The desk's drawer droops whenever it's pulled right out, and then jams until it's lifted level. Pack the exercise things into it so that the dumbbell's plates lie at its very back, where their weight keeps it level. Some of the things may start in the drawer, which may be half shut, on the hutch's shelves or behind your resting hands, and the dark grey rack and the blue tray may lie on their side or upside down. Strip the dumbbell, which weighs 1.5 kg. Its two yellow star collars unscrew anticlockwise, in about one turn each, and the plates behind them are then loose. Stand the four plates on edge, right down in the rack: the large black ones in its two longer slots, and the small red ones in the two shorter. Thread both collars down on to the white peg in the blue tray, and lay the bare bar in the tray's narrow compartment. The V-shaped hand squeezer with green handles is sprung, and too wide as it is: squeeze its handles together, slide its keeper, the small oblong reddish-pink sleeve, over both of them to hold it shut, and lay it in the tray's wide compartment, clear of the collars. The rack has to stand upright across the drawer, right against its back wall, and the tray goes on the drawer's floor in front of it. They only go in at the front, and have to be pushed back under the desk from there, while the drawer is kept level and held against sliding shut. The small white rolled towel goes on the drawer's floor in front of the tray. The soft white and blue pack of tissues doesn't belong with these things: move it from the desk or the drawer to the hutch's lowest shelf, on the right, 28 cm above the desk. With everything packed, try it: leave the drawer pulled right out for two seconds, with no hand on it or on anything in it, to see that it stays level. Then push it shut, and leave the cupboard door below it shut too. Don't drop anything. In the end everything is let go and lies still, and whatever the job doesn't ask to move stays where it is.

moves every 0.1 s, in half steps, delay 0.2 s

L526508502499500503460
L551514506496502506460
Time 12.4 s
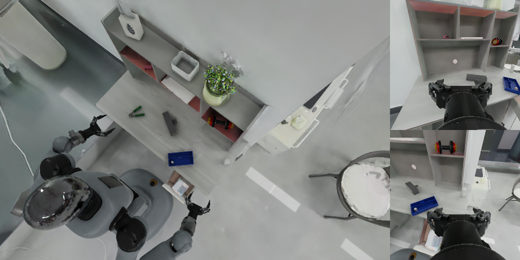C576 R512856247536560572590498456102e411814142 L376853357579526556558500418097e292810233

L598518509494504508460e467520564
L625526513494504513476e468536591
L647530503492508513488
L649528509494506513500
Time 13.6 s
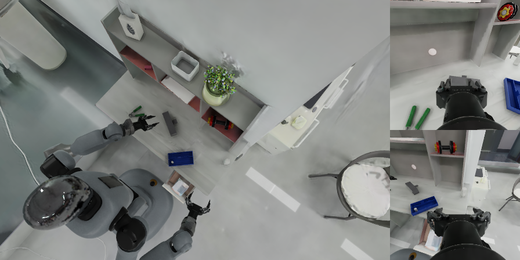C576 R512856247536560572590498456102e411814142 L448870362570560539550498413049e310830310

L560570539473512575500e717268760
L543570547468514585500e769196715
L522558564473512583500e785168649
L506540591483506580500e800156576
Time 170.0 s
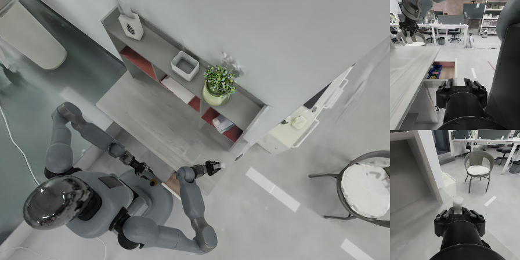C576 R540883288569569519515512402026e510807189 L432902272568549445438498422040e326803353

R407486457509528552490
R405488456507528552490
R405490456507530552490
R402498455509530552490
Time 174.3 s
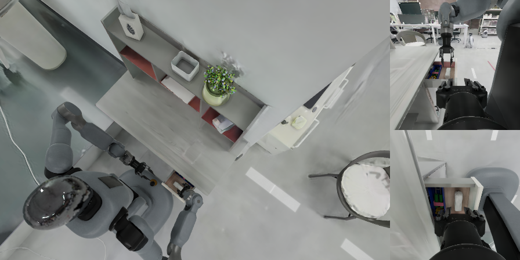C576 R475918258467591527438500422044e465828157 L432902272568549445438498422040e326803353

R482474479504450469486
R463492472503438465490
R458496470503434465500e544448474
R458498470503434465500e543448477
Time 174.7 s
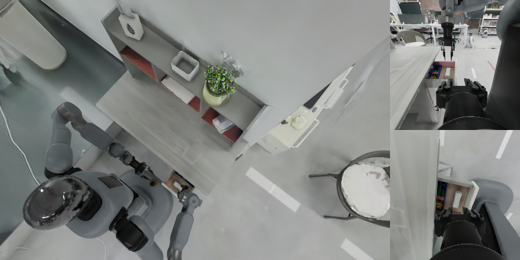C576 R474911253478595520465511407031e469822152 L432902272568549445438498422040e326803353

R459498467502432463500
R454498471503432465500
R454498469503432465500
R454500469504434467500
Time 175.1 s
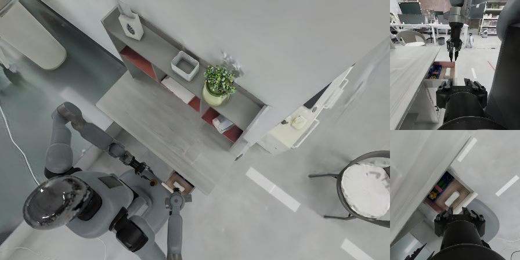C576 R469912247498599516517516403031e475813148 L432902272568549445438498422040e326803353

R454504469502436470500
R459512472502442470500e496482487
R461518473501446472500e491490486
R468540479500462481500
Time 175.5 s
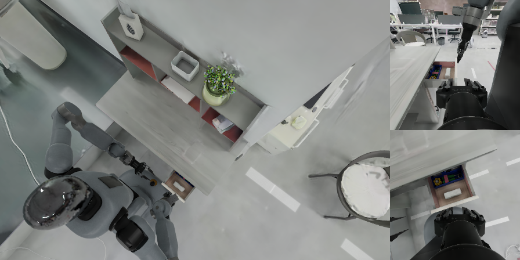C576 R462913242517596523566506425031e477808146 L432902272568549445438498422040e326803353

R480560486500474487500
R496566493498486494500
R504564501
R508536506
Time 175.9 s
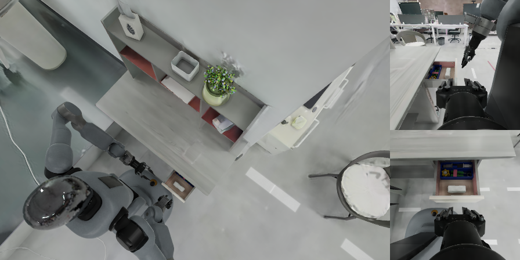C576 R459922240520594527578501438031e475809145 L432902272568549445438498422040e326803353

R503514501
hold
hold
hold
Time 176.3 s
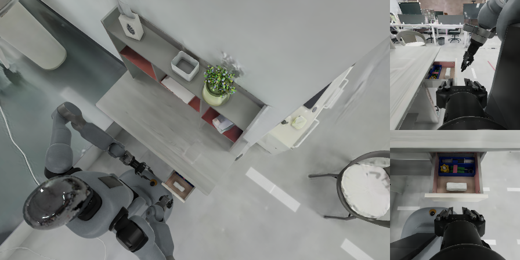C576 R460926241521594526578500438031e474812147 L432902272568549445438498422040e326803353

hold
hold
hold
hold
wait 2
